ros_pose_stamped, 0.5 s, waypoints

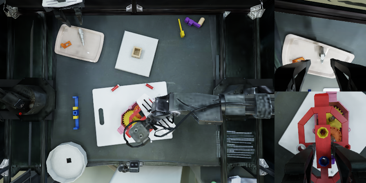R -73 -50 145, -32 27 -91, 74 67 -6, 28. L 338 264 70, -31 -5 -95, 14 -99 1, 42. Camera 15 -8 701, 3 -1 -100, 0 -100 1
right_pose: {position: {x: -0.0734, y: -0.0504, z: 0.1449}, orientation: {x: -0.402, y: -0.890, z: -0.058, w: 0.209}}
right_gripper: {position: 0.0279}
left_pose: {position: {x: 0.3377, y: 0.2638, z: 0.0704}, orientation: {x: 0.985, y: 0.068, z: -0.156, w: 0.015}}
left_gripper: {position: 0.0420}

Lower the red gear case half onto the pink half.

right_pose: {position: {x: -0.0683, y: -0.0578, z: 0.1519}, orientation: {x: -0.407, y: -0.882, z: -0.065, w: 0.227}}
right_gripper: {position: 0.0000}
left_pose: {position: {x: 0.3377, y: 0.2641, z: 0.0706}, orientation: {x: 0.985, y: 0.068, z: -0.157, w: 0.014}}
left_gripper: {position: 0.0428}
